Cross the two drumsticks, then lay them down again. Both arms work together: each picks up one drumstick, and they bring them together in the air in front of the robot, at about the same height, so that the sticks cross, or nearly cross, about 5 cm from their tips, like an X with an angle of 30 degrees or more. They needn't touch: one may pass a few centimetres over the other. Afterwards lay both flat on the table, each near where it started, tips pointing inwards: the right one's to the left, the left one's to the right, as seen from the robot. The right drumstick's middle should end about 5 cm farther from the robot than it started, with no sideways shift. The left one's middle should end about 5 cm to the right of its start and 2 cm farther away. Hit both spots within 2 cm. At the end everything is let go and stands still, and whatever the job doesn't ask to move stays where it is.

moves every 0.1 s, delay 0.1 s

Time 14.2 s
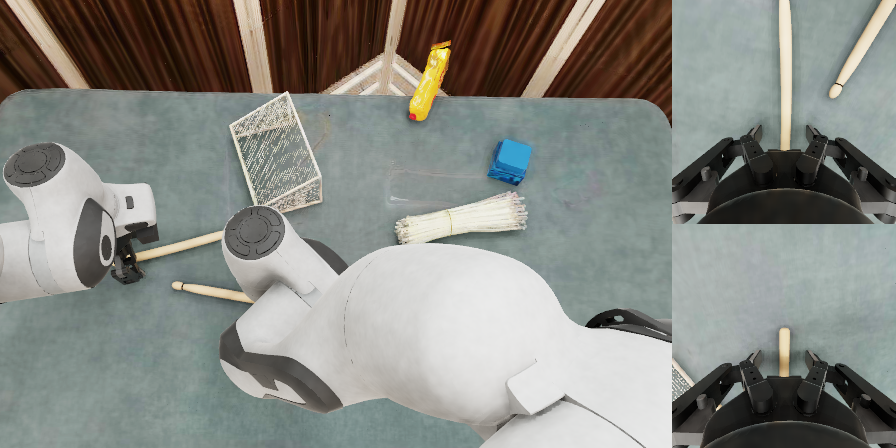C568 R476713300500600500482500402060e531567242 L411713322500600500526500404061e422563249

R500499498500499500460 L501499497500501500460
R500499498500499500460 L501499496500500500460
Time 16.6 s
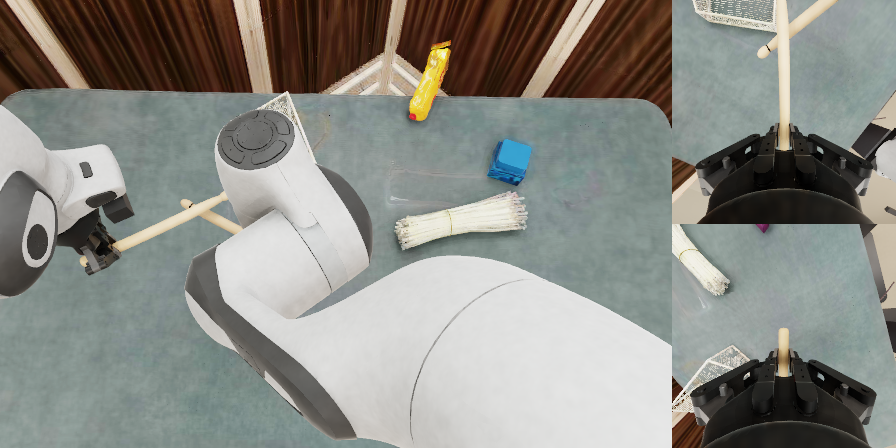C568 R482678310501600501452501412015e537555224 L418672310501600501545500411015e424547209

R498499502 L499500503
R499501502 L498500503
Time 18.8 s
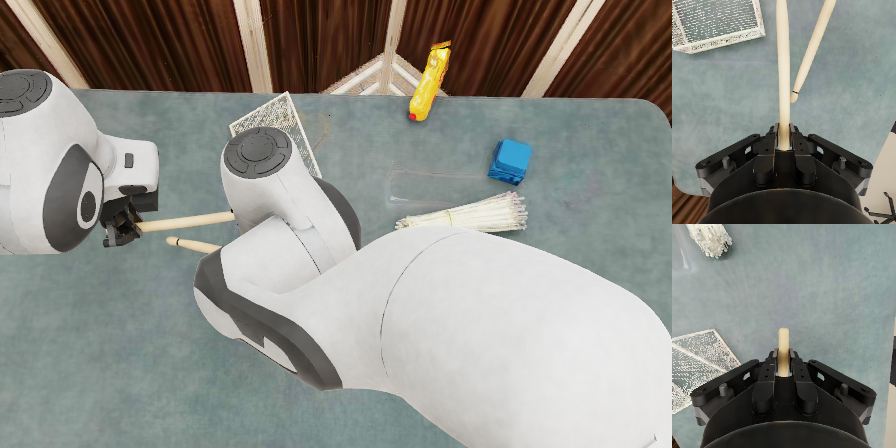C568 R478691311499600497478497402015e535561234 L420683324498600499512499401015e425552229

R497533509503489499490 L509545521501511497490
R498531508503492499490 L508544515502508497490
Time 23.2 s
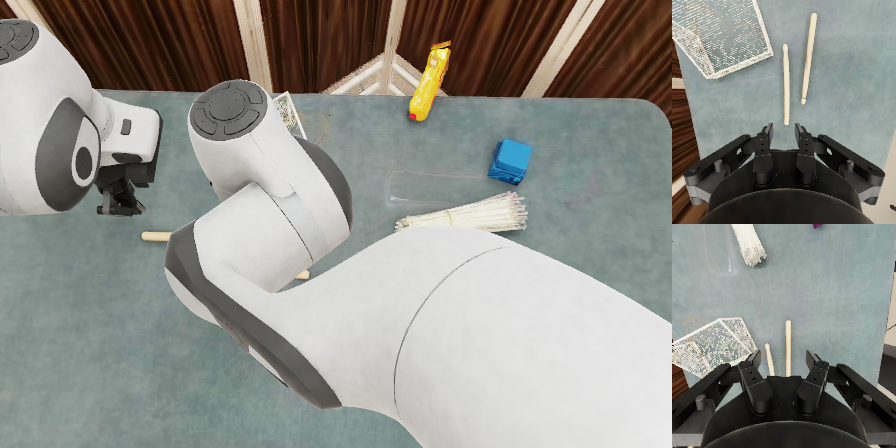C568 R477673316502600504489504401070e536557227 L424673333502600502498502400036e425552229

R502488488495498502500 L495490493497500502500
R502493488495497502500 L495495493497500502500
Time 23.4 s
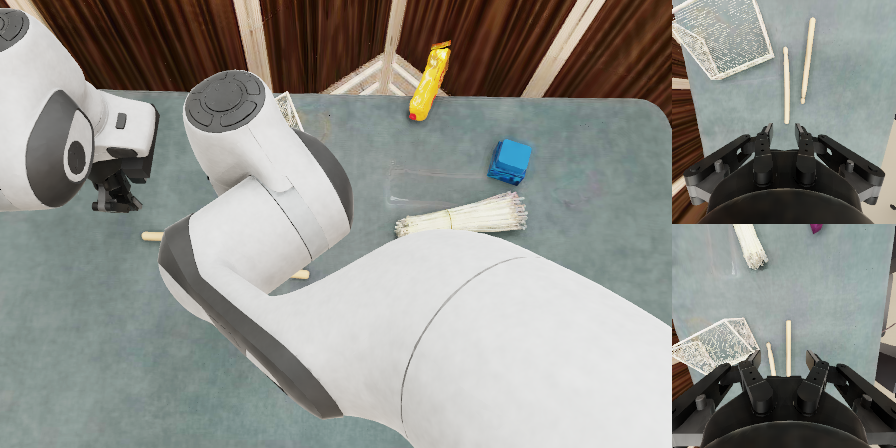C568 R477671316502600504489504401070e536556226 L424671333502600502498502400036e425551227

R502495489495497502500 L495497494497500502500
R502495489495497502500 L495496494498500502500
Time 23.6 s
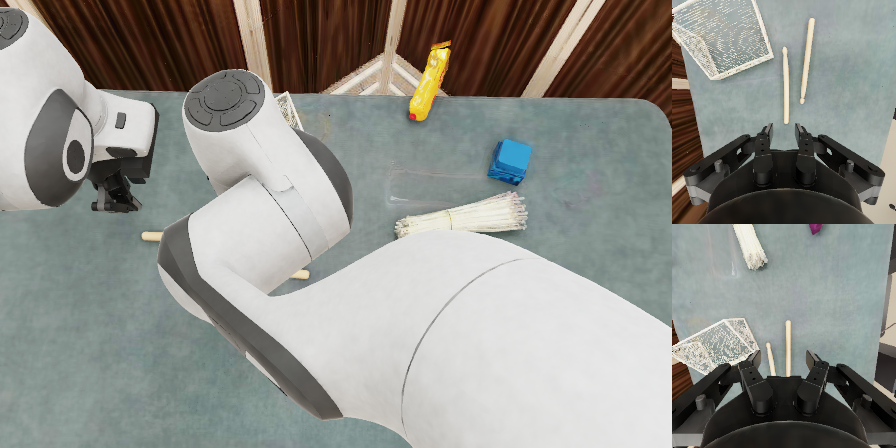C568 R477670316502600504489504401070e536556225 L424670332502600502498502400036e425551227

R501495489495498502500 L495496495498500502500
R501494491497498502500 L495496496498500502500
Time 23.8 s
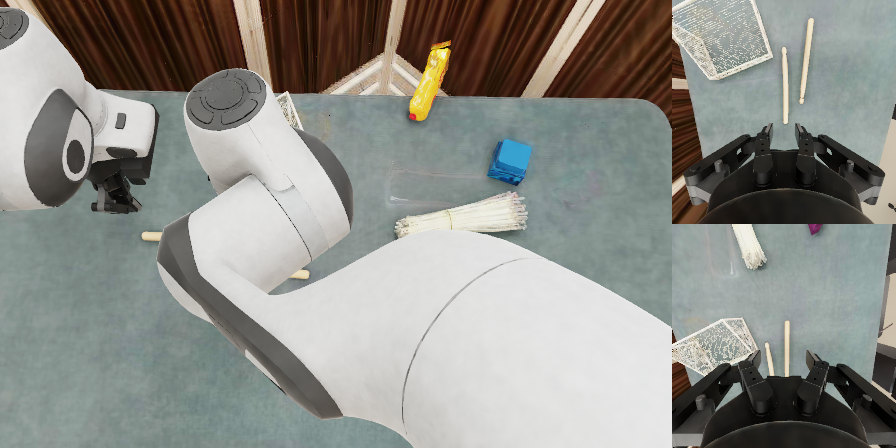C568 R477670315502600502490502401070e536556225 L424670332502600501498501400036e425551227

R501494494 L495496497
R501495496 L496496498
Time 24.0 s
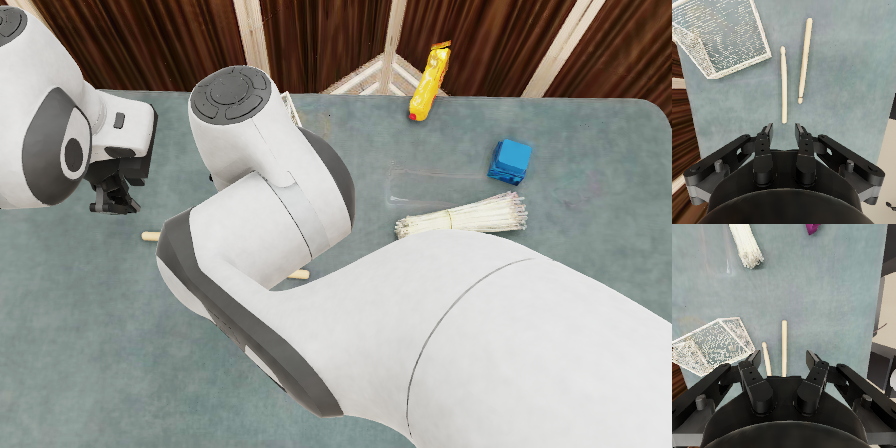C568 R477670314501600500491500400070e537555225 L424670331502600500498500400036e425551226

R501498497 L499497499
R501501497 L501499499
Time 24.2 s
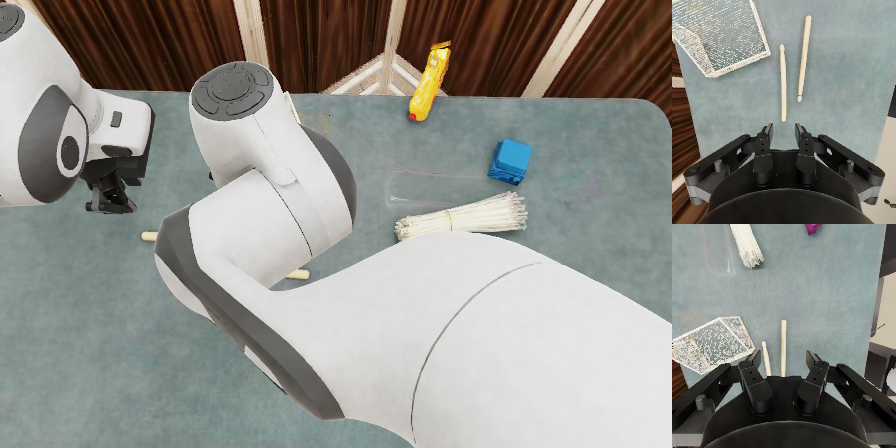C568 R477669314500600500491500400070e537555224 L423669331501600499498500400036e425551226

R502503498 L502500499
R502503498 L502501499
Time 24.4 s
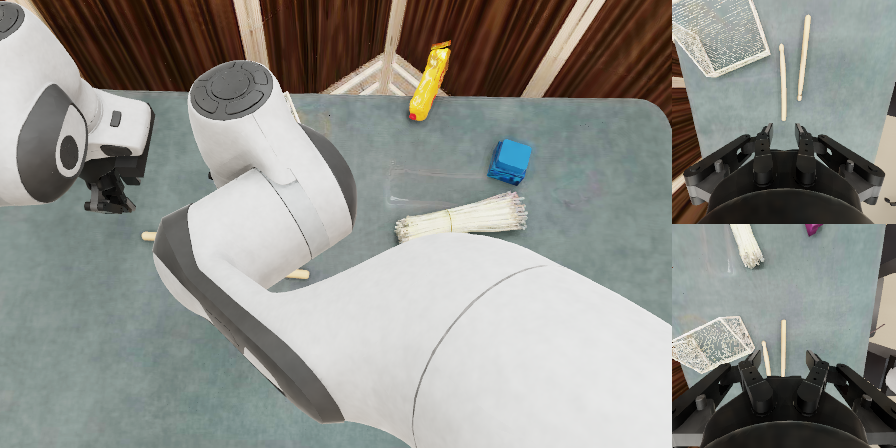C568 R477668314500600500491500400070e537555224 L423669331501600500497500400036e425551226

R501502499
hold
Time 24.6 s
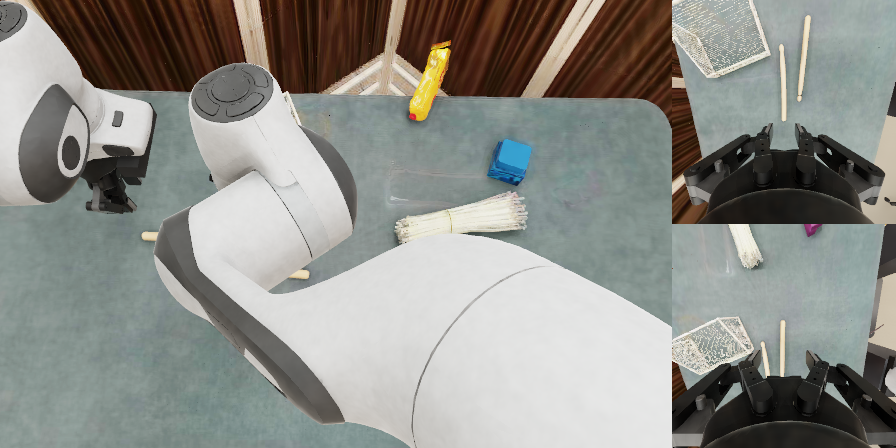C568 R477669313500600500491500400070e537555224 L423669331501600500497500400036e425551226

hold
hold
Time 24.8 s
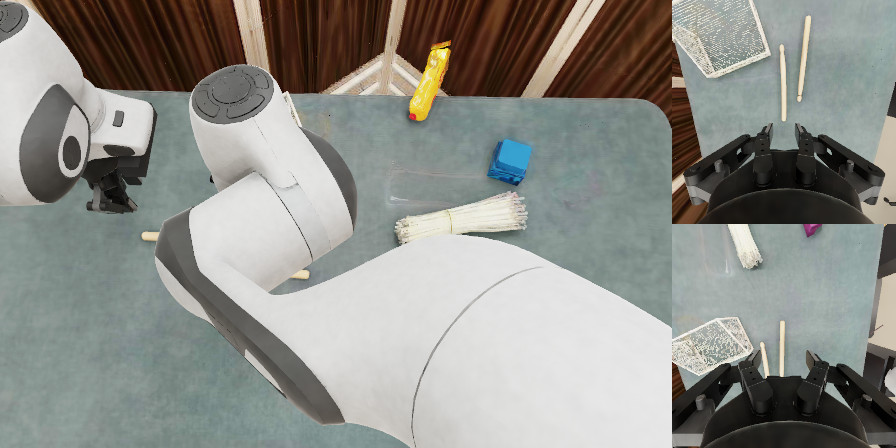C568 R477669313501600499491500400070e537555224 L423669331501600500498500400036e425551226

hold
hold
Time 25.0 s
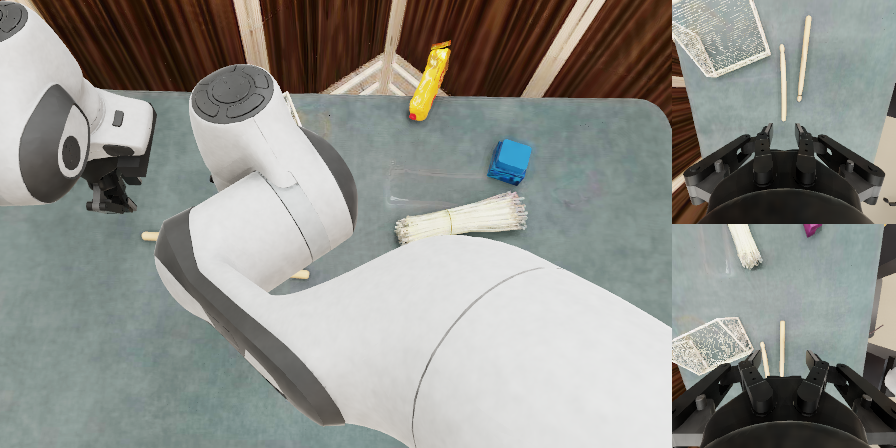C568 R477669313501600500491500400070e537555224 L423669331501600500498500400036e425551226

hold
hold
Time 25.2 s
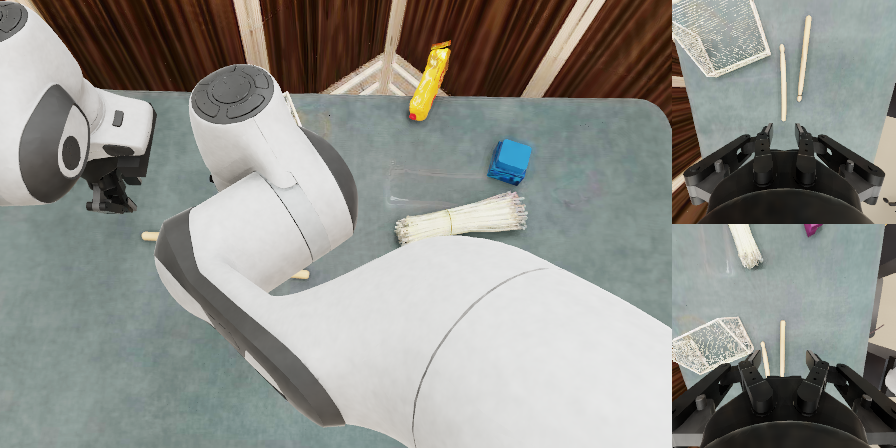C568 R477669313500600500491500400070e537555224 L423669331500600500498500400036e425551226

hold
hold
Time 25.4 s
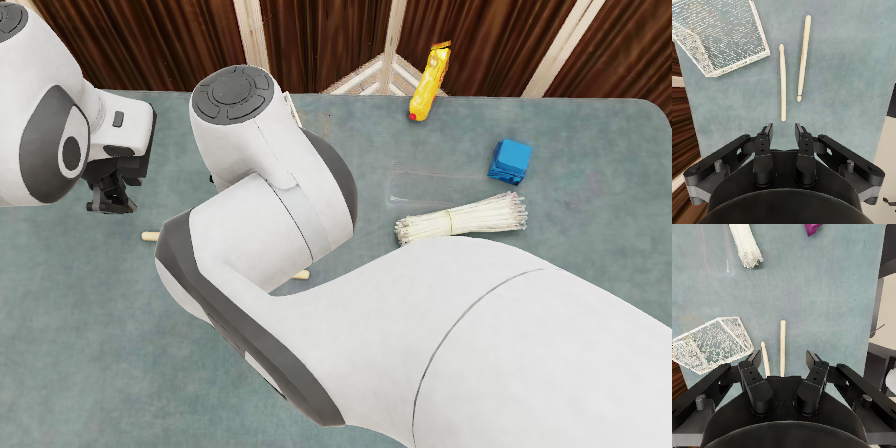C568 R477669313500600500492500400070e537555224 L423669331501600499498499400036e425551226

hold
hold
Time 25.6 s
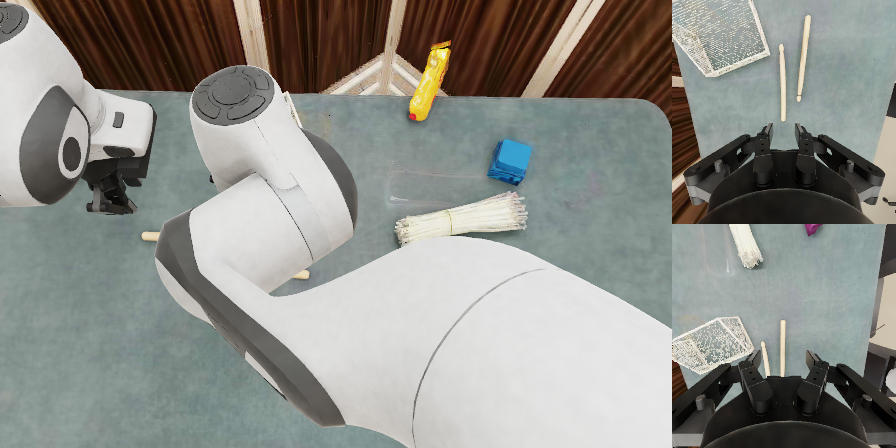C568 R477669313500600500491500400070e537555224 L423669331501600499498499400036e425551226

hold
hold
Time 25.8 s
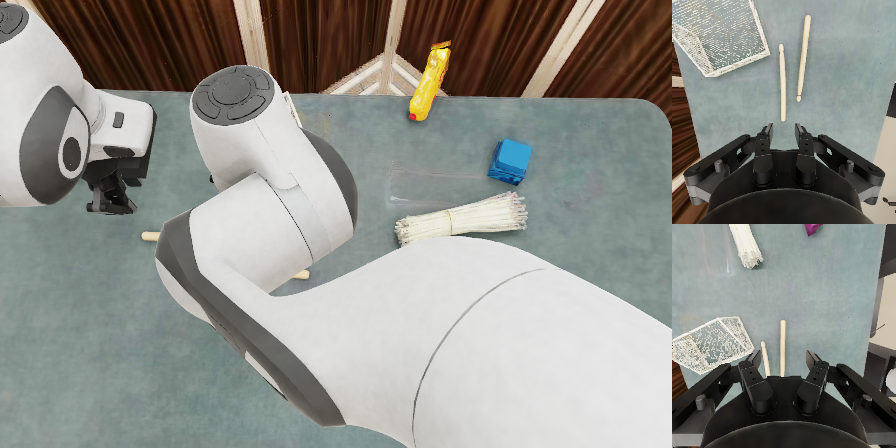C568 R477669313500600500491500400070e537555224 L423669331501600499498499400036e425551226

hold
hold
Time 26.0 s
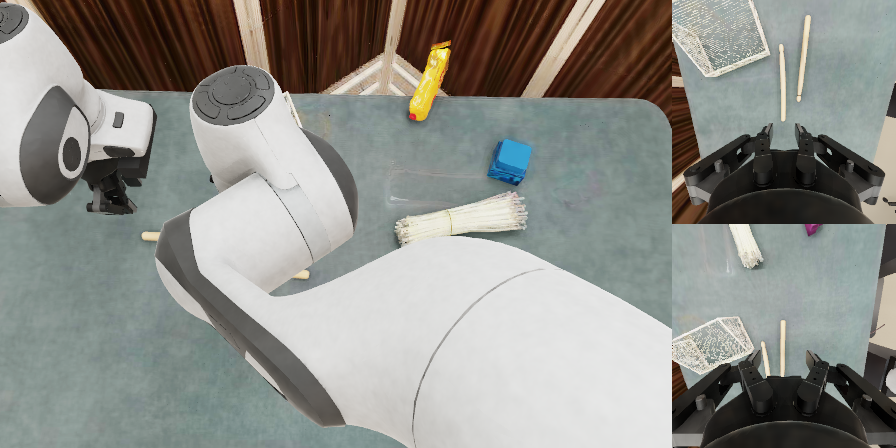C568 R477669313500600500491500400070e537555224 L423669331501600499498499400036e425551226

hold
hold
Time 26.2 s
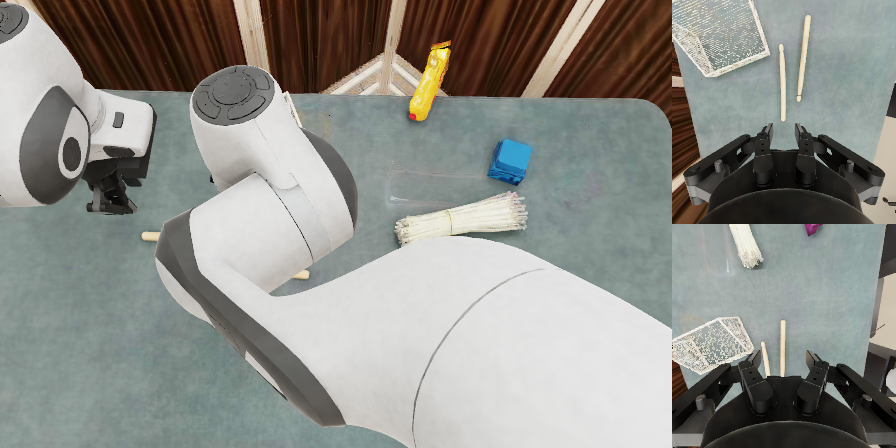C568 R477669313500600500491500400070e537555224 L423669331501600499498499400036e425551226

hold
hold
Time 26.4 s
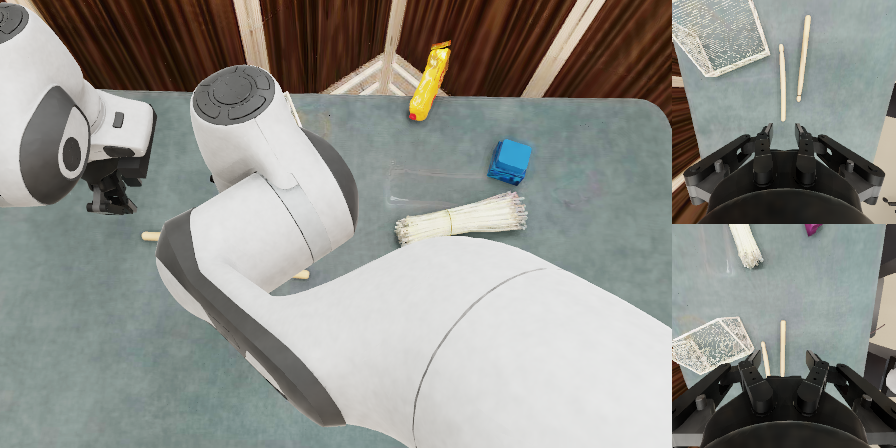C568 R477669313500600500491500400070e537555224 L423669331501600499498499400036e425551226

hold
hold
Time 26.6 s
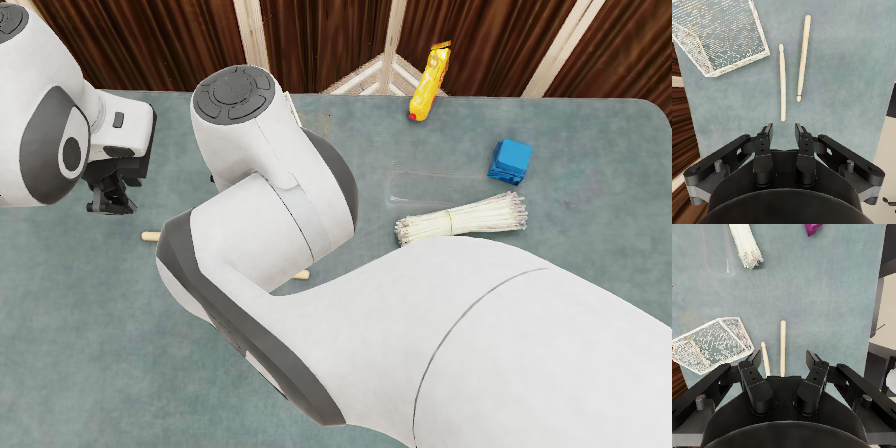C568 R477669313500600500491500400070e537555224 L423669331501600499498499400036e425551226

done
